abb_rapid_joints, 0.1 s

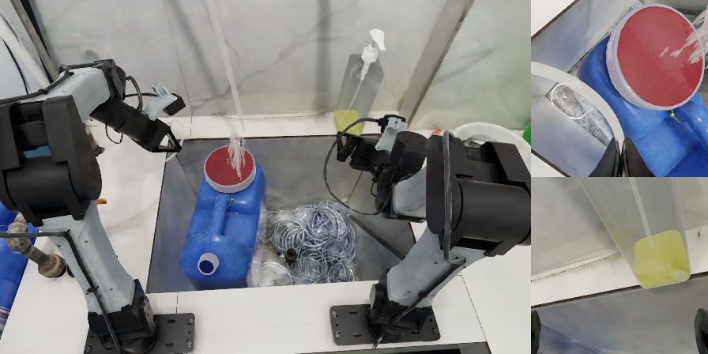R joints -11 95 22 53 -23 17, 392 -241 97, 92 22 -32, 7 -91 -41, 98. L joints 8 112 86 -62 34 51, 382 186 111, 10 -56 -82, -71 -62 33, 4. Camera -117 0 721, 55 -2 -83, -5 -100 0
T_ROB_R: MoveAbsJ [-11.3,95.4,22.2,52.6,-23.3,17.2], vmax, fine, tool0;
T_ROB_R: g_MoveTo 97.7;
T_ROB_L: MoveAbsJ [7.8,112.3,86.2,-62.3,34.3,51.0], vmax, fine, tool0;
T_ROB_L: g_MoveTo 4.1;

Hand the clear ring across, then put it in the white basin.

T_ROB_R: MoveAbsJ [-14.3,89.2,23.9,41.7,-43.8,35.3], vmax, fine, tool0;
T_ROB_L: MoveAbsJ [0.7,102.9,74.3,-48.0,55.9,33.6], vmax, fine, tool0;
T_ROB_L: g_MoveTo 0.0;
